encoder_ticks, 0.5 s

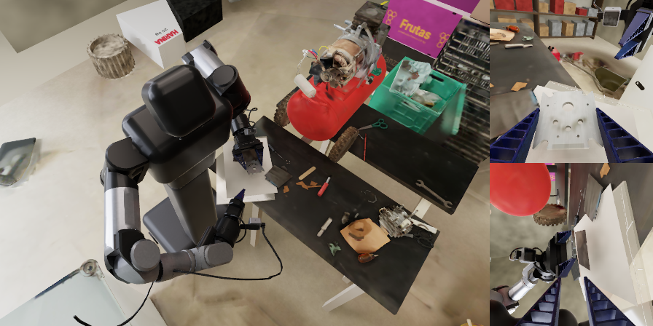R joints -82 -50 104 -98 -6 -45 51, 206 76 114, -38 89 -26, 9 -24 -97, 29. L joints 75 26 -3 -127 -26 -42 48, 125 211 75, 88 -41 -23, -38 -91 14, 71. Camera 586 -287 1151, -39 38 -84, 69 72 1
1111,1484,3228,938,1982,1536,2629,29,2896,2342,2018,608,1747,1565,2592,71

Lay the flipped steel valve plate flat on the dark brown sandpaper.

1135,1425,3192,949,2042,1474,2671,29,2952,2331,2079,713,1760,1458,2652,56
